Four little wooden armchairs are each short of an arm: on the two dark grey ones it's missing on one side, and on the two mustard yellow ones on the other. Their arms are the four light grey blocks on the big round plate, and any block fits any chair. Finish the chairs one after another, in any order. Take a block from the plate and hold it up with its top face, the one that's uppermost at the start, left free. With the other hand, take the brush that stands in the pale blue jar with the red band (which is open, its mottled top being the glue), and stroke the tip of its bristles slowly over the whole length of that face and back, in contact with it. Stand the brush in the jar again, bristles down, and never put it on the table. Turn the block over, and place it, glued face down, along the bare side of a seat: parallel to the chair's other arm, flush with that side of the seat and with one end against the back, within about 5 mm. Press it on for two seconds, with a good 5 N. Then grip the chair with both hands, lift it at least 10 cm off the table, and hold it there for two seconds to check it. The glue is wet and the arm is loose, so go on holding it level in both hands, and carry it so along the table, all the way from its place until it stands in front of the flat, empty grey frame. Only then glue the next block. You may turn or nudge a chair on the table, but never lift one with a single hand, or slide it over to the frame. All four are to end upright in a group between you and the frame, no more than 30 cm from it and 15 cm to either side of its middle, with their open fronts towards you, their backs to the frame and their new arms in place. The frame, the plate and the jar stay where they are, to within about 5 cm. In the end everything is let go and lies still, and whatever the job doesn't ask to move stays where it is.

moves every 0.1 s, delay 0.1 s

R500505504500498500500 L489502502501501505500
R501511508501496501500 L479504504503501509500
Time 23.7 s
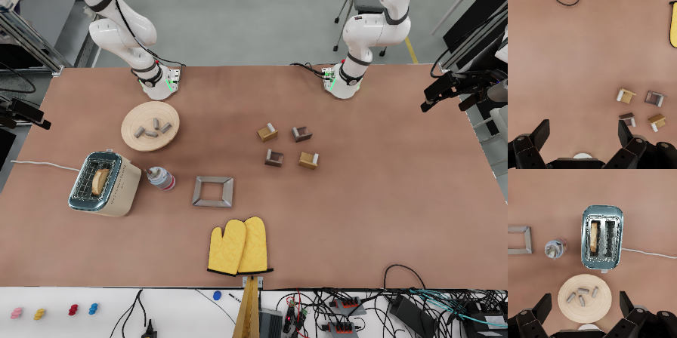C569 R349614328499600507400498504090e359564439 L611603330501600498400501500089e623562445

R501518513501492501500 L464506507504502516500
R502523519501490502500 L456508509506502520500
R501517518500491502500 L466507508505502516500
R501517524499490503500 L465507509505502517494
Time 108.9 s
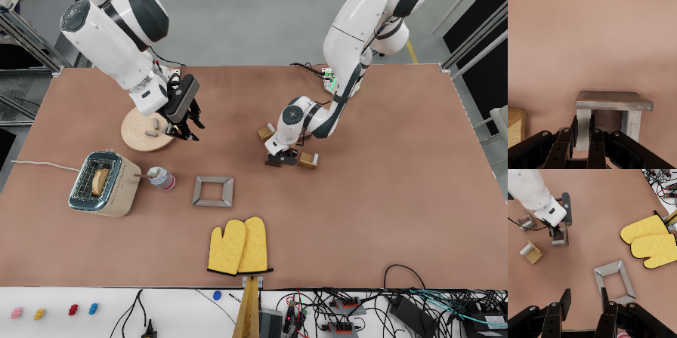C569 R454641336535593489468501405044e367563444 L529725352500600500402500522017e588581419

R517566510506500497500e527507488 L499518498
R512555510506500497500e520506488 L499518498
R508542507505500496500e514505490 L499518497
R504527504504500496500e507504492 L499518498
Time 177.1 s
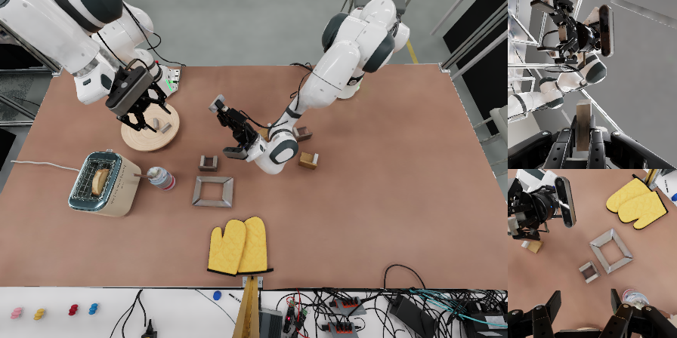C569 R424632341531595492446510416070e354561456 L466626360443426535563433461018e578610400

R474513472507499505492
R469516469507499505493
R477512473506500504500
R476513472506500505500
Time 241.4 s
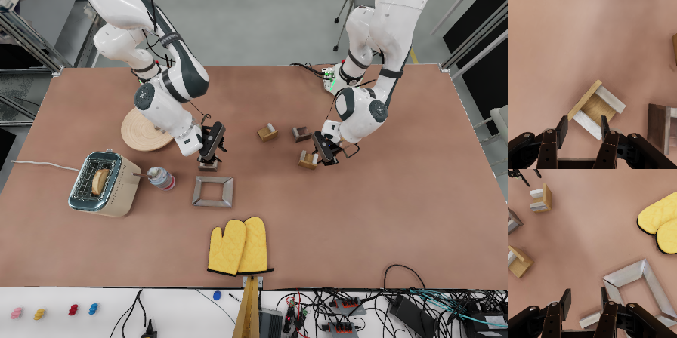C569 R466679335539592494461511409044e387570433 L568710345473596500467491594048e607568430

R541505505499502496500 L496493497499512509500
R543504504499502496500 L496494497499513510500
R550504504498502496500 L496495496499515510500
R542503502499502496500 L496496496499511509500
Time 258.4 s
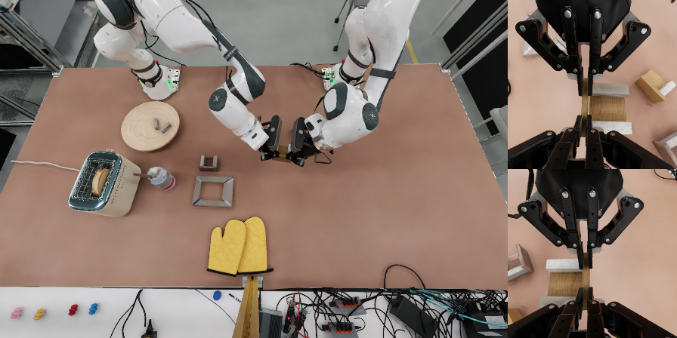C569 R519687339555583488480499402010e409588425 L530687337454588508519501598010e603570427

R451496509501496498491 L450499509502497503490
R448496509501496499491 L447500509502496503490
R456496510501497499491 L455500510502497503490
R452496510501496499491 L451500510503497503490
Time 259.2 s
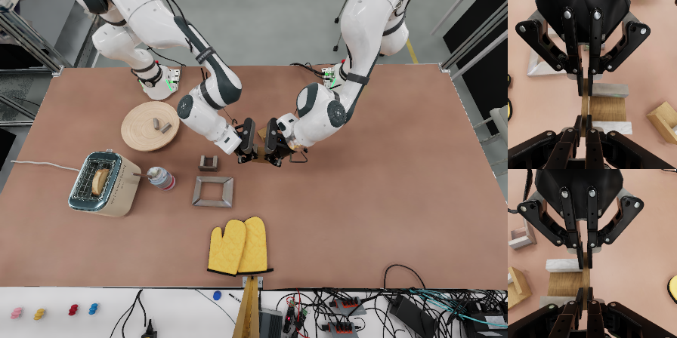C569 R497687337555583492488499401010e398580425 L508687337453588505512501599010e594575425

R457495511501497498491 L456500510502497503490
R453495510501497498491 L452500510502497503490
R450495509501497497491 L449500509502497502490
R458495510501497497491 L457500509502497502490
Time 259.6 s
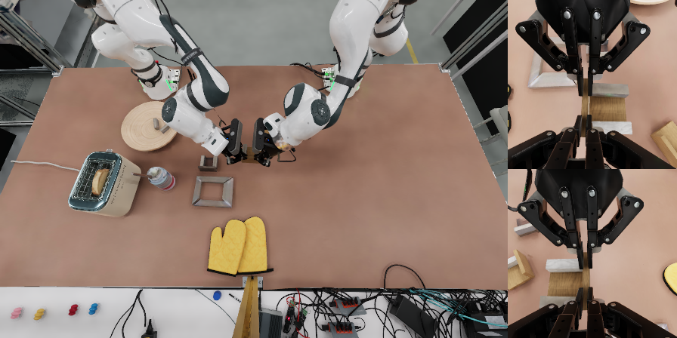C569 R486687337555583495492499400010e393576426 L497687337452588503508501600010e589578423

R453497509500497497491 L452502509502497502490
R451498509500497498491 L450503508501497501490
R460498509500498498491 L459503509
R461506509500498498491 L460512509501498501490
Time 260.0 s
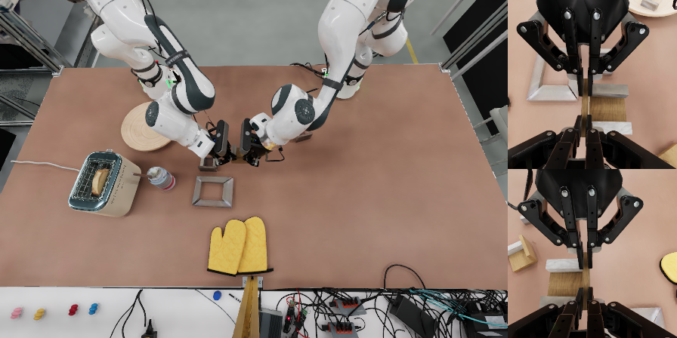C569 R474688336555583497496500400010e389574426 L485687337451587501504501600010e584582422

R464513509500498497491 L463519508501498500490
R472512509500499497491 L471518508
R479517509 L478523508
R486518508 L485524507
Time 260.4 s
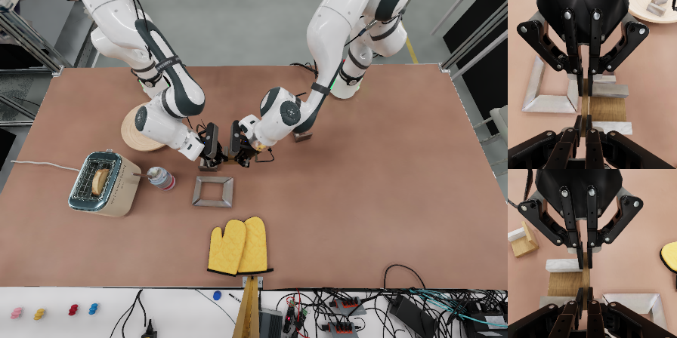C569 R466691336555583499498500400010e386573426 L477691337451587500502501600010e579586421

R491520508 L491526507
R494517506 L494523505
R495515506 L495522505
R496513505 L495520504
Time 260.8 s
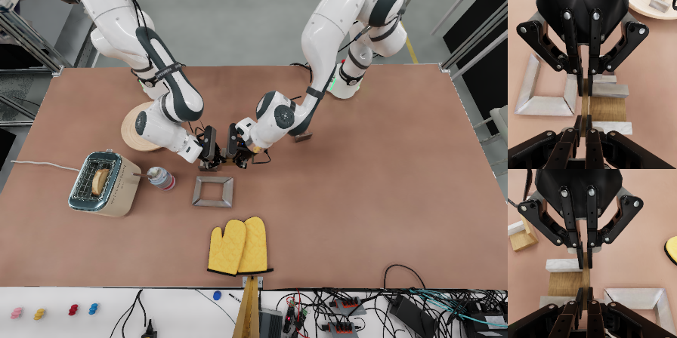C569 R464697337556583500498501400010e387575425 L475696338452587501502500600010e576589420

R497511505 L496518504
R497511504 L497517503
R498510504 L497517503
R498510504 L497517503
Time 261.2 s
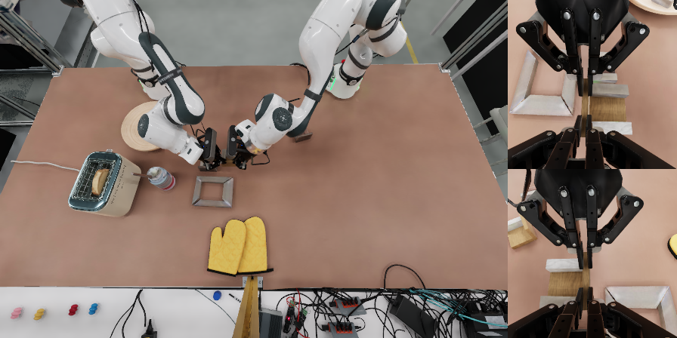C569 R464700338556583500498501400010e388576423 L475700338452588501502500600010e575591419

R498509503 L497516503
R498506503 L497513502
R498503503 L497510502
R498501503 L498507502
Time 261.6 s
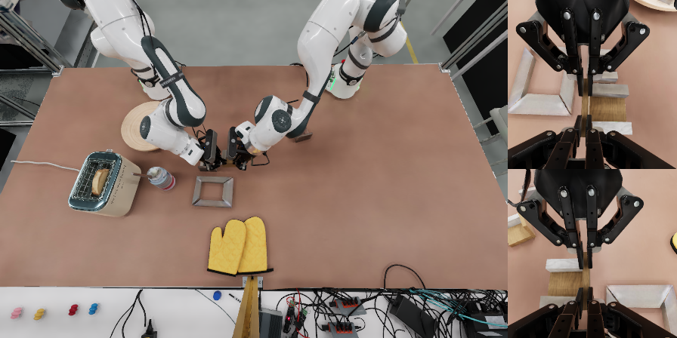C569 R463703338555583500498501400010e389577422 L474702338452588501502500600010e574592419

R498500503 L498506502
R499500503 L498506502
R499499503 L498506502
R499499504 L499505503
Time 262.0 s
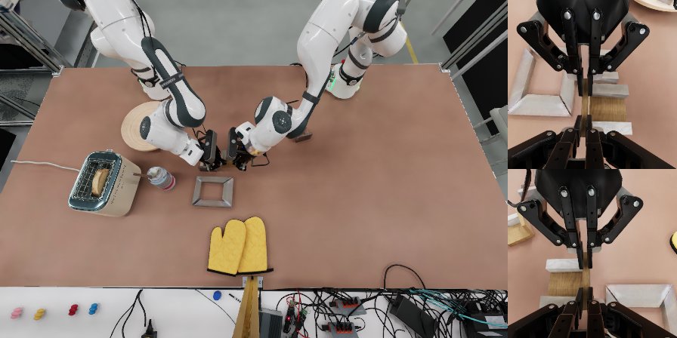C569 R463703338556583499498501400010e389577422 L474703338451587501502500600010e574592419

R499498504 L499504503
R500496504 L499502503
R500495503 L500501502
R500494502
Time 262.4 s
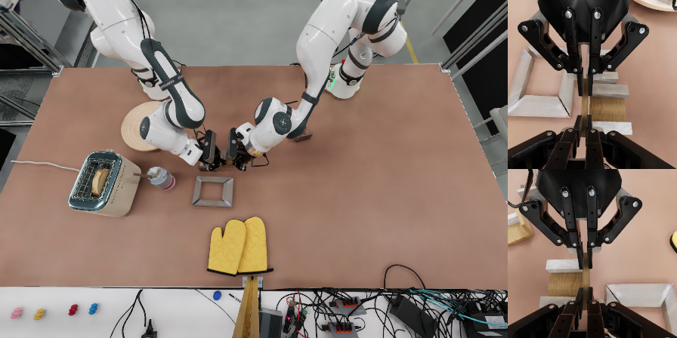C569 R463704338557582499498500400010e389577422 L474704339451587501502500600010e574593418

R501494502
R500494502
R500494502
R501494502
R501495502
R502495501
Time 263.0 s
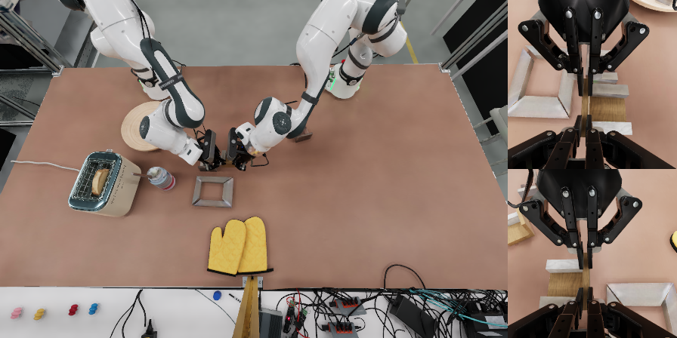C569 R462704338557582499497500400010e389577422 L473704339450587501502500600010e574593418

R502495501 L502501500
R502496501 L502501500
R503497501 L503502500
R503498501 L503503500
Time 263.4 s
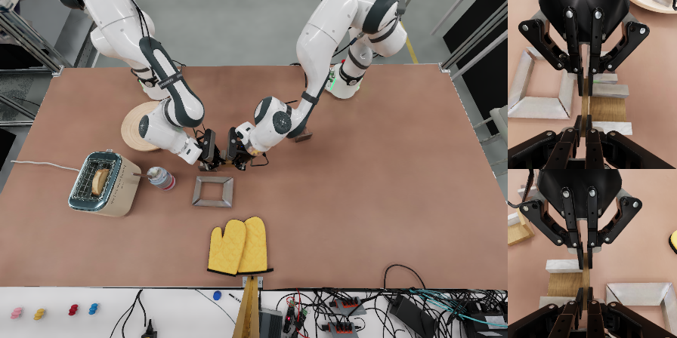C569 R462704338557582498497500400010e388576423 L473703339450587501502500600010e574593418

R503498501 L503503501
R503498501 L503503501
R502507501501499498491 L502511501501500498490
R501516501501499496491 L501519501501500496490
R501525501501499495491 L500527501501499494490
R500533501501499495491 L499534501501499493490
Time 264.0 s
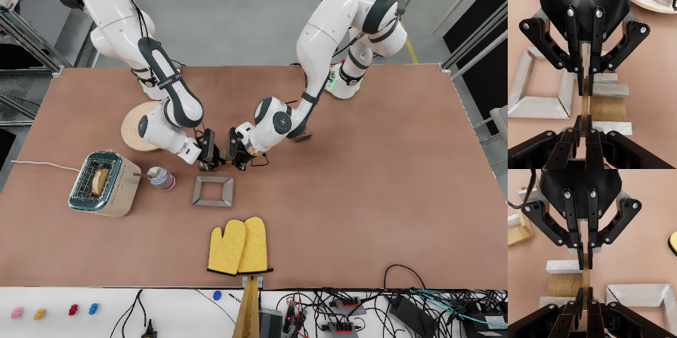C569 R462704338559581498497499400010e388576422 L473704339450587501502500600010e573593418

R499531499502499497491 L499531499500499493490
R499531497502499497491 L499530497500499492490
R499529494 L499527495499499492490
R500527493501500497491 L500524494499499492490
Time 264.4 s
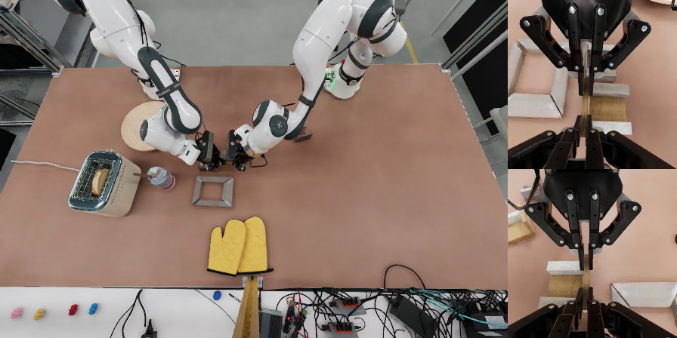C569 R462710340562579498498500400010e389578420 L473710341452588503502498600010e571596418

R501523493 L502521493499500493490
R502522492 L503519493499500493490
R503522492 L503518493499500494490
R504522492 L504518493499500494490
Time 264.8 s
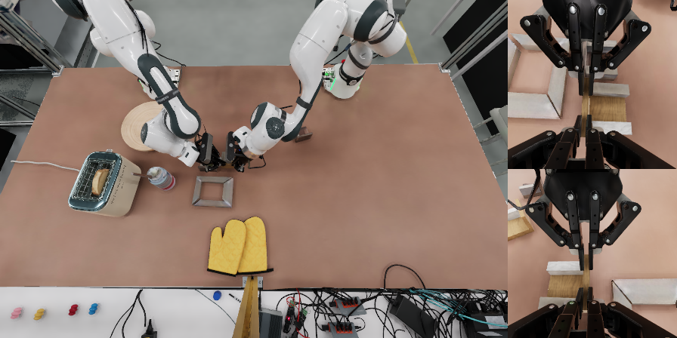C569 R461713340563577498498500400010e389580418 L472713341454588503502498600010e570598417

R504523493 L504518494498500494490
R503523493 L504519494498500494490
R503522492 L503518493498500494490
R502520492 L503515493498500495490
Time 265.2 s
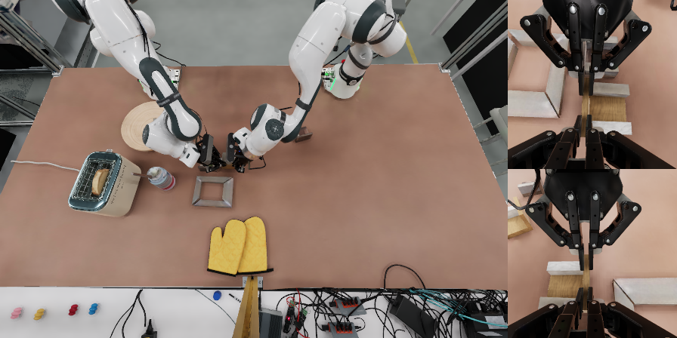C569 R461715341564577498498500400010e390581417 L472716341454589503502497600010e569599417

R502518492 L502513493498500495490
R502516492 L502511493498499495490
R502515492 L502510493498499495490
R502515492 L502510493498499495490
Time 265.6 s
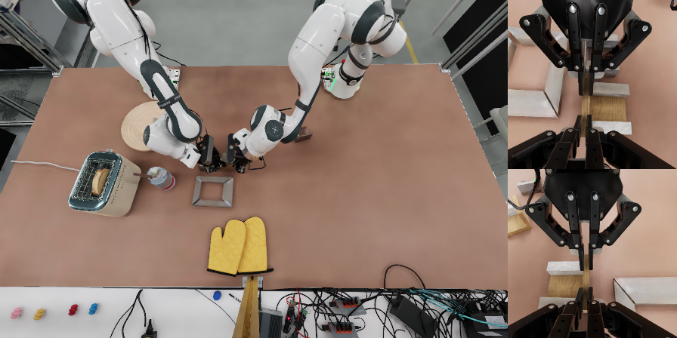C569 R462717340564577498498500400010e390582416 L472717341455589503502497600010e569600417

R501514492 L502510493498500495490
R500513494 L500508495498500496490
R499509496 L499505497498500497490
R497507499 L498501499
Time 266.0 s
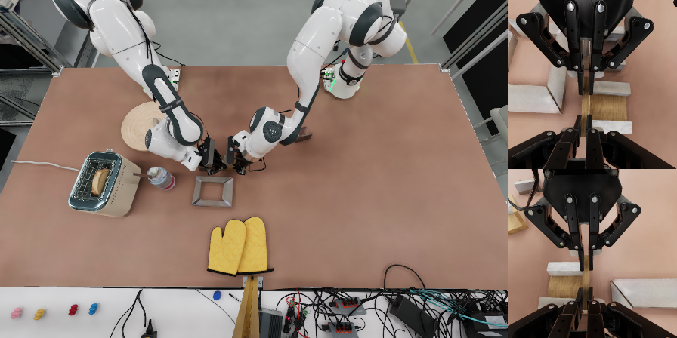C569 R463718339564576499498500400010e391584414 L473719339458591502501499600010e568601417

R497507500 L498501501
R498507500 L498501501
R498507500 L498501501
R498504500500500501517 L498501501500500500516
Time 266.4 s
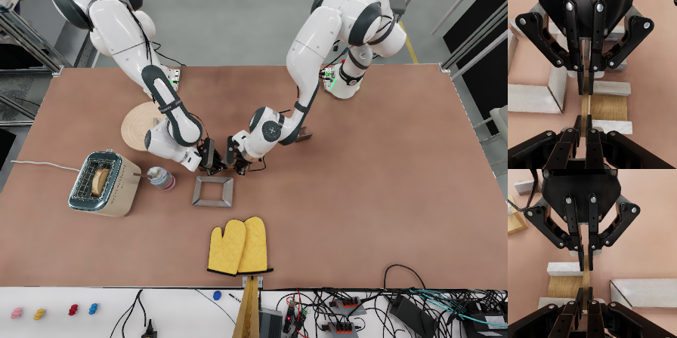C569 R463718338565576499498500400010e391584414 L473719339458591501501499600010e567602417

R499501500500500501517 L499501501500500500516
R499499500500500501535 L499500501500500500534
R498498500500500501524 L499497501500500500526
R493491500500500501518 L500486501500500500518
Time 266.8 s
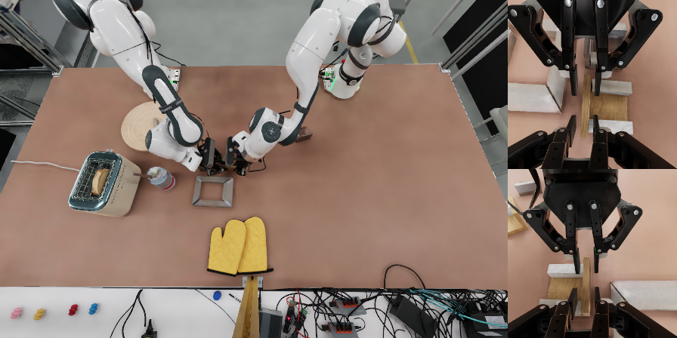C569 R463718338565576499498500400032e391584413 L474721339459591501501499600030e567602417

R489486500500501502507 L502477501500500501509
R484478501 L506469501
R479472502 L510463504
R480474504 L511467506
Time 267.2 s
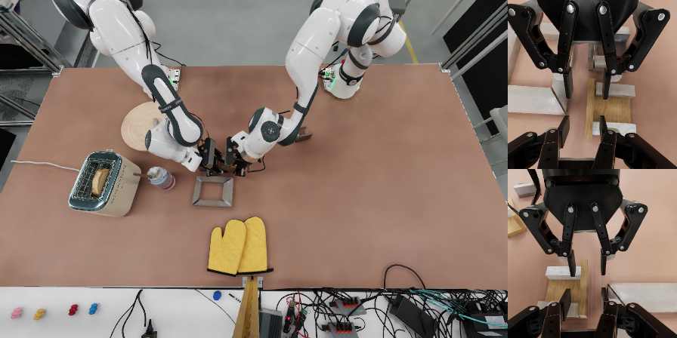C569 R464717337565576498498499400045e391583414 L473718337458591499500501600043e567602417

R481479508 L511474510
R482487512502499503500 L512482513503502499500
R482493514503499504500 L512488515503502499500
R482495514503499504500 L511490513503501499500
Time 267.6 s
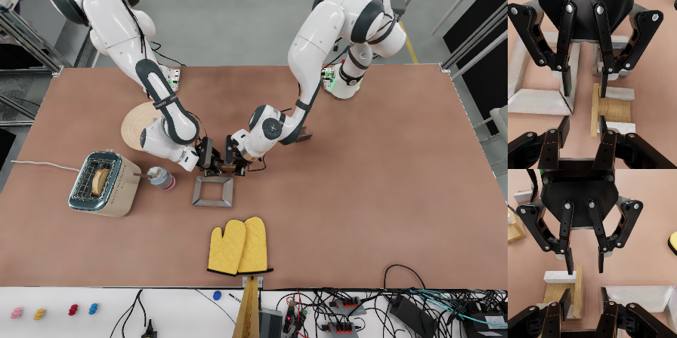C569 R463712335567575497497498400045e389581415 L473713336458591499500501600043e568599418

R482495513502499504500 L509492510
R485494512502499503500 L506495507
R489494510 L503498503
R494495506
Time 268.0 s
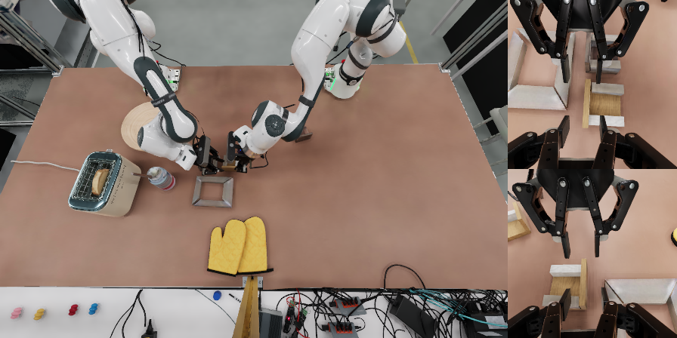C569 R460711337565576499498500400045e388580417 L476710339458591502501499600043e570596419

R498498503 L499503498
L498503497
R502503498 L497502497
R502504498 L497502497
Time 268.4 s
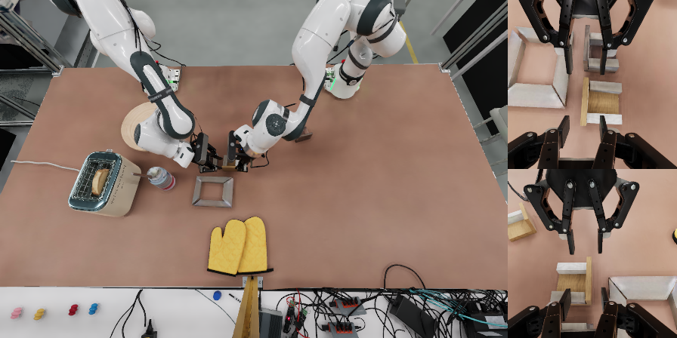C569 R458710339564577499498501400045e387578418 L476710340458591502501498600043e571595419

R502504497 L497502497
R502504497 L497502497
R502504497 L497502497
R502504497 L497502497
R502504497 L497502497
R503503497 L497501497
R503503497 L497501497
R503502496 L498500498
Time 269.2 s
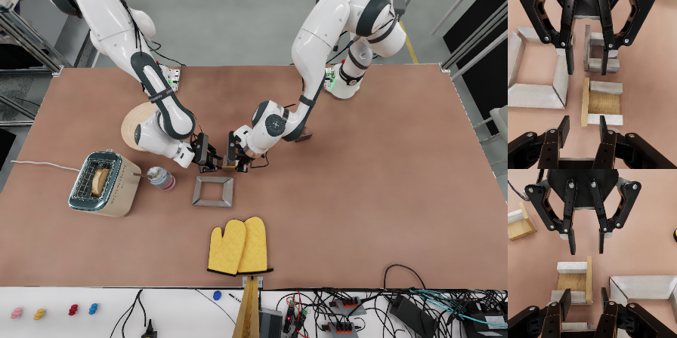C569 R458710339564577500498501400045e387578418 L476711339458591502501498600043e570596419

R502501496
R501500497
hold
hold
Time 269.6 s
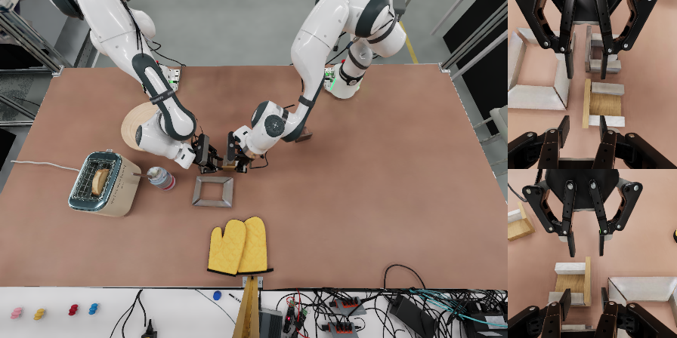C569 R459711339564577500498501400045e388579418 L475711339458591502501499600043e570596419

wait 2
R497494501 L504487500
R495488501 L508474500
R492482501 L510460502503500501500
R491476502 L512449507506500502500
R490471505 L513444509508500503500
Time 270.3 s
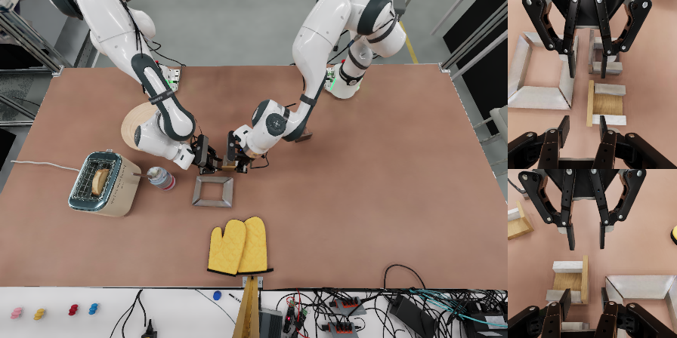C569 R458710337564577499498500400045e387579418 L476706337458591502501499600043e571594419

R485463509501501500500 L511445512514500506500
R479458513501502501500 L508449515520500509500
R470460522503504504500 L504456515525499511500
R463464530504505505500 L497461513527498514500
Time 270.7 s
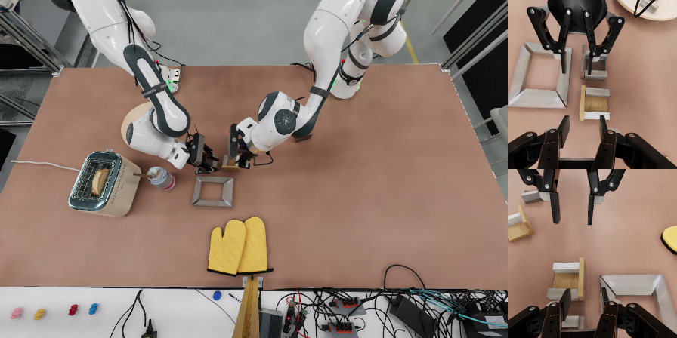C569 R454703335563578498497500400045e384576421 L479691340455588513503486599043e577589419

R460474538505507507506 L491465512527498515500
R458482543506508509506 L487467512527498515500
R458489545506510510509 L484469511527498515500
R458492544505510511500 L482470509528498515500
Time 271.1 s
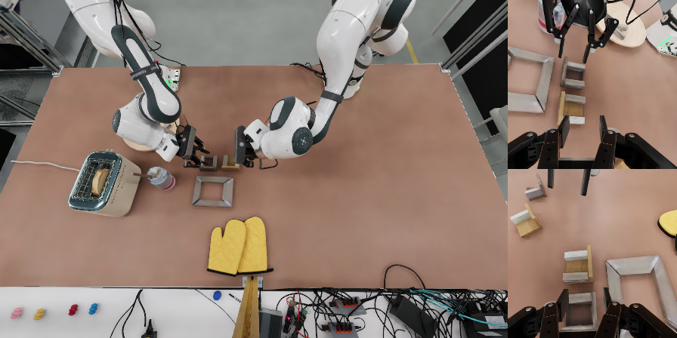C569 R444697341556583499490506401051e379570429 L480681344446577535505462592043e581590414

R459493543505510511506 L482470507528498515500
R459493542505510510500 L483469506528498516500
R459493541505511510506 L483467505528498516500
R459493540504511510500 L484465505528498516500
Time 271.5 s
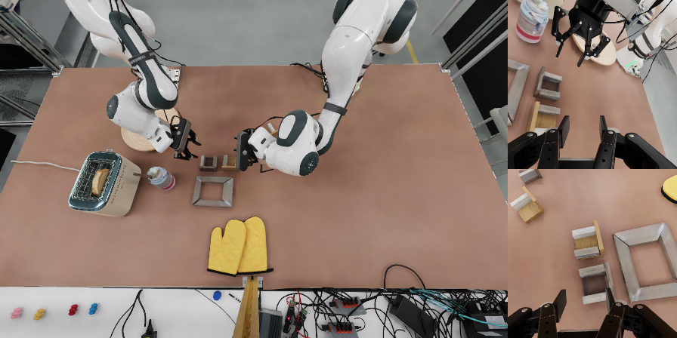C569 R433697350545589500479511403057e373566437 L478674348438559552510440579043e583595407

R459493540504511510506 L484464504527498516500
R460492540504510510500 L485463504527498516500
R460492540504510509506 L485462503527498516500
R459492539504510509500 L486461503528498516500
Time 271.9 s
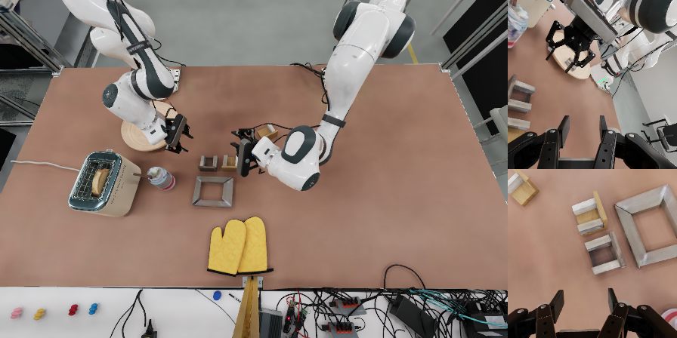C569 R422698359534594502468513406063e368563444 L475666351432536564517423561043e585602400

R459492539504510509507 L487461502528498516500
R459492540504510509500 L488460502528498516500
R460492540505510509506 L489460501528498516500
R460492541505510510500 L490459501528498515500
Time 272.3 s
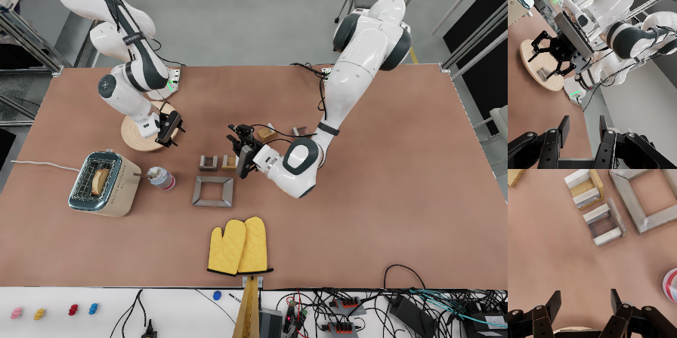C569 R411698367524597504457514411070e363562452 L473658354429510570527412540043e586608396

R460493540504510510506 L491458500529498515500
R461493540504510510500 L492458500529497516500
R461494540504510510506 L493458499529497516500
R461494539504510510500 L495459500529497516500
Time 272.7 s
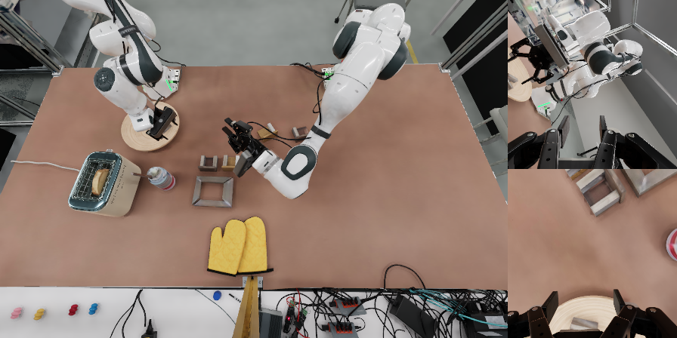C569 R400698376514599509446515417076e359561459 L470650356430484569537408516043e587612393

R460494539504510511506 L496459501529497515500
R460495538504510511500 L497459501530497515500
R463501537503509510506 L498460501529497514500
R468505533502507509500 L499463500527497513500
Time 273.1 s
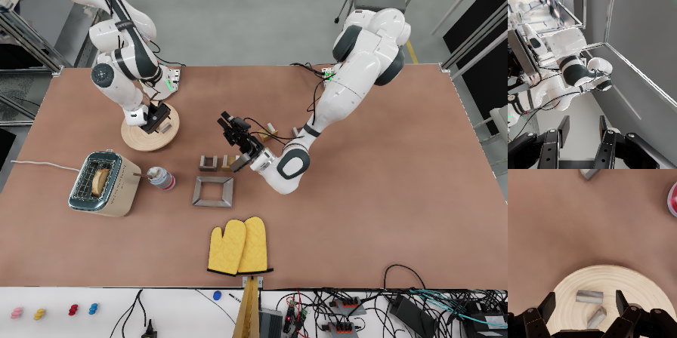C569 R390698385504599515436514424082e357561466 L468642358433459562548412493043e587615392

R474507528501505507500 L500468498523497511500
R482510523500503505500 L501470497521497510500
R488511517499502503500 L502472495519497509500
R492511513 L503474495517497508500
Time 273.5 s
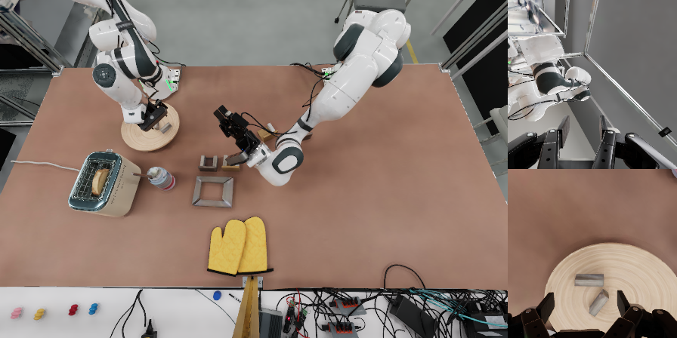C569 R383701391499598518432512428084e357561468 L466635360437442552555420477043e587616392

R494512510 L503476494516497507500
R495510508 L504480493513497506500
R495510507 L504481493512497506500
R495510506 L504482493511497505500
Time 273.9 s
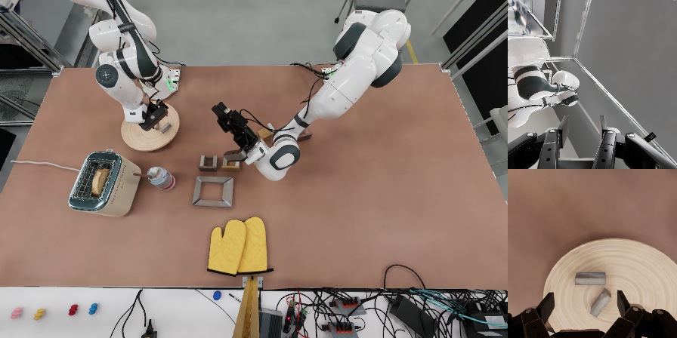C569 R382704393498598518431512429084e357561468 L466632361440434546558425469043e587615392

R496512505 L503481493512497506500
R496513505 L503481493512497506500
R496512505 L503483493511497505500
R496510504 L504486493509497504500
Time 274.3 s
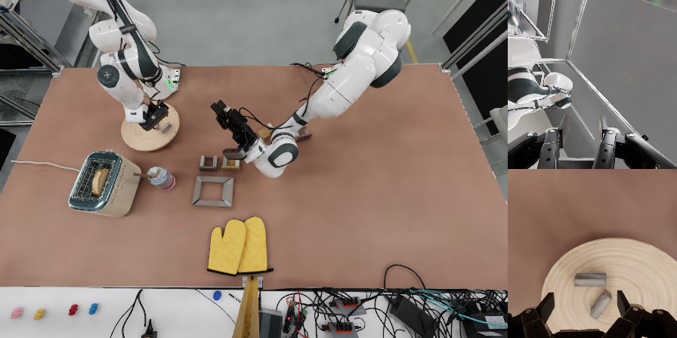C569 R382706393499599517431511429084e357561468 L465630362442430541560429464043e587615392

R496507504 L505488492508497503500
R497505503 L505488491507497503500
R497504503 L505488491506497503500
R497504503 L504488491506497503500
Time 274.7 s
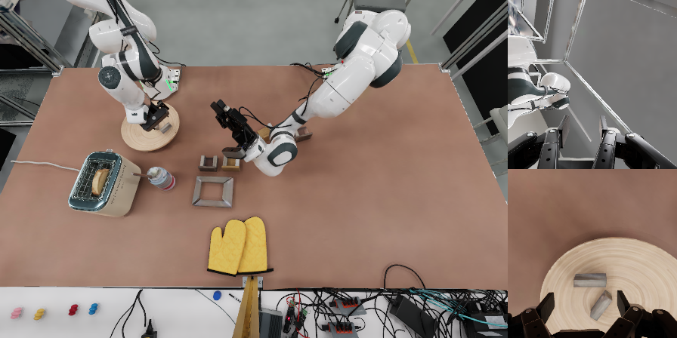C569 R382707394498598517431511429084e358561467 L465629362442428539561430463043e587615392

R497504503 L503490494505498502500
R497503503 L502494496503498501500
R498501502 L501497499
hold
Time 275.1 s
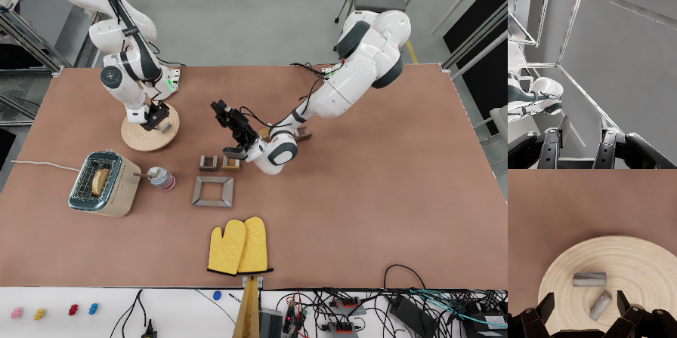C569 R382708395497599517431510428084e358561467 L466627359444425535564434460043e588615391

hold
L499498502
L499498501
hold
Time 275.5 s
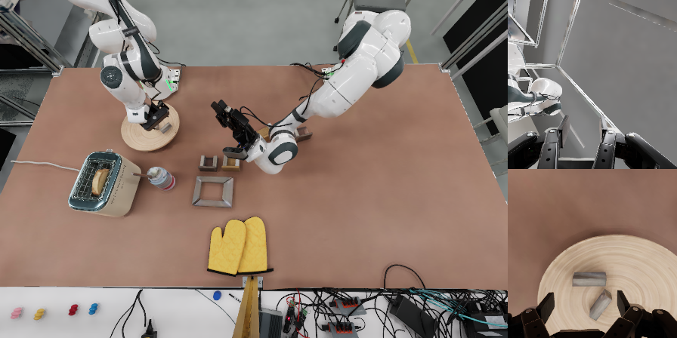C569 R381708395497599517431510428084e358561467 L467626359444425534564434460043e589614391

hold
L499502500
L499503500
L498503500
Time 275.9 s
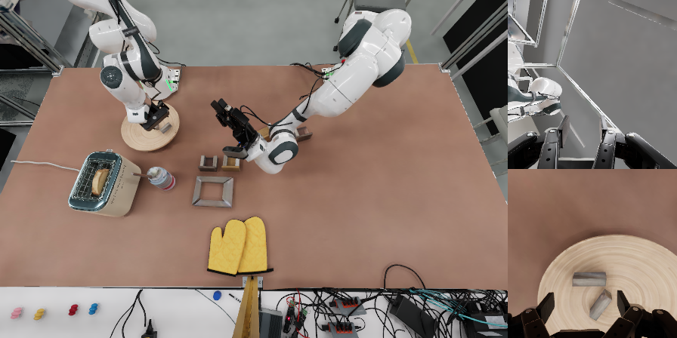C569 R381708395497599517431510428084e358561467 L467626360444425534564434460043e589614391

L498502500
L498501500
hold
hold
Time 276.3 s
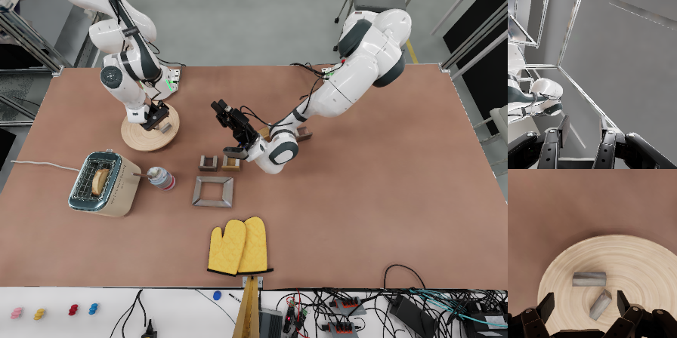C569 R381708395497599516431510428084e359561467 L466626359443425534564434461043e589614391

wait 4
R500511500501500502500
R500522502502500503500
R501524502503499503500
R501531504504499503500
R500534505504499503500
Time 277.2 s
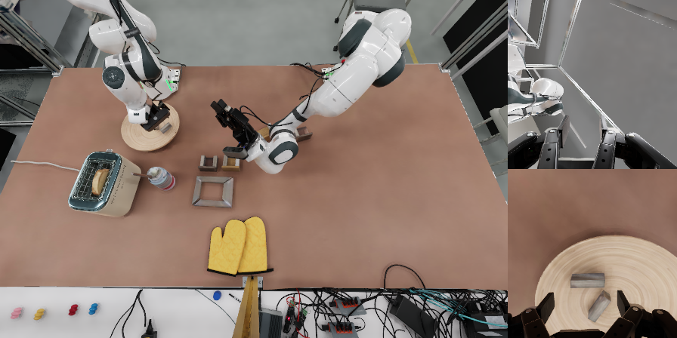C569 R381710394496599516431508428084e359561465 L466626360443425534564433461043e589614391

R500534505504500503500
R500530505503500502500
R500526505503500501500
R500523504
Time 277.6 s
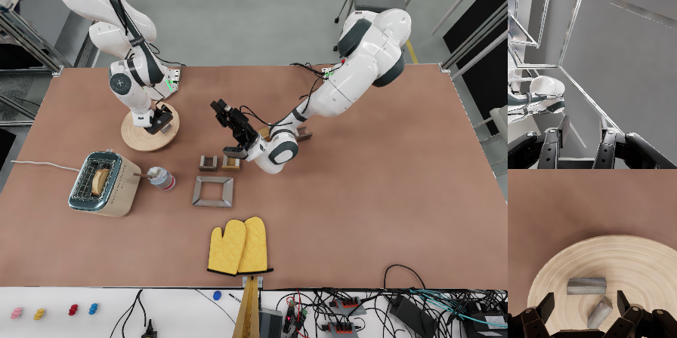C569 R381716395494598517431508428084e362561458 L466626360443426534564433461043e589614391

R500521505
R500521505
R500521506
R500522506
